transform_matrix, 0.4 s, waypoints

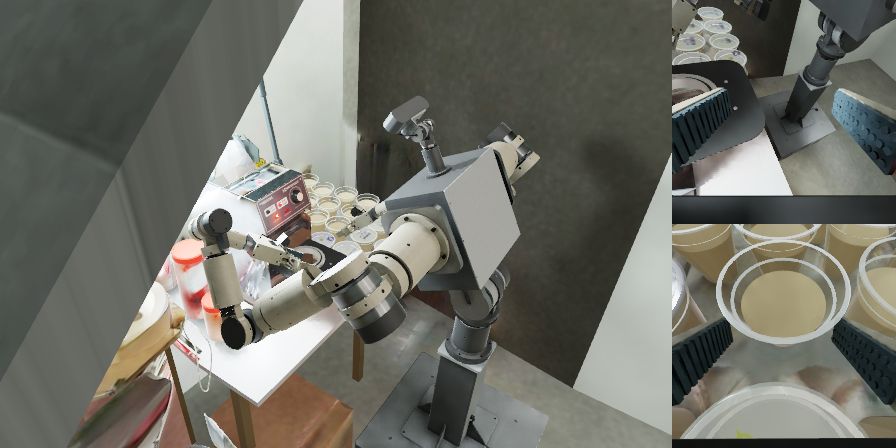R 451 -164 67, 72 -1 -69, -2 -100 0, 76. L 273 266 276, -47 -68 -56, -87 45 19, 76. Camera -393 1072 1117, 48 -67 -56, -81 -58 0
right matrix: 0.695 -0.020 0.719 0.451 -0.016 -1.000 -0.013 -0.164 0.719 -0.002 -0.695 0.067; gripper: 0.076
left matrix: -0.123 -0.875 -0.469 0.273 -0.575 0.448 -0.685 0.266 0.809 0.185 -0.558 0.276; gripper: 0.076

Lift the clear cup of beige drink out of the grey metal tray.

right matrix: 0.695 -0.022 0.719 0.462 -0.018 -1.000 -0.013 -0.164 0.719 -0.004 -0.695 0.058
left matrix: -0.122 -0.875 -0.469 0.273 -0.576 0.447 -0.684 0.266 0.808 0.187 -0.559 0.276
